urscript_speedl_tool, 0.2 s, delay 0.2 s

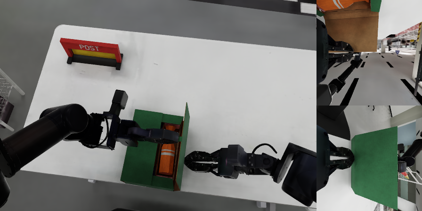R 99 879 156, -85 50 14, 16 0 99, 0. L 43 723 194, 97 -17 -15, -17 -99 3, 4. Camera 926, 0 93 37, 100 0 0

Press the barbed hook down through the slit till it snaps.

speedl(in_tool([0.000, 0.000, 0.000, 0.00, 0.00, 0.00]), a=5) # right
rq_move(255) # right
speedl(in_tool([0.005, 0.003, -0.005, -0.01, 0.03, 0.00]), a=5) # left
rq_move(199) # left
